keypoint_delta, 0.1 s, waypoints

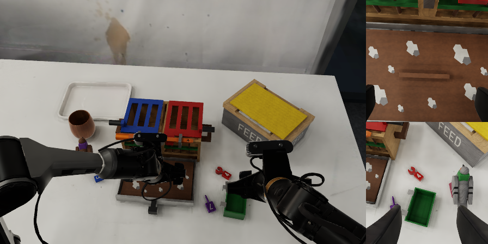R 164 605 342, -5 76 65, 100 1 7, 55. L -72 748 434, 4 91 41, 100 -1 -8, 99. Camera 821, 0 77 64, 100 0 0

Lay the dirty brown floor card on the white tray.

R500500499497499500506499501 L501515505502502498494498502
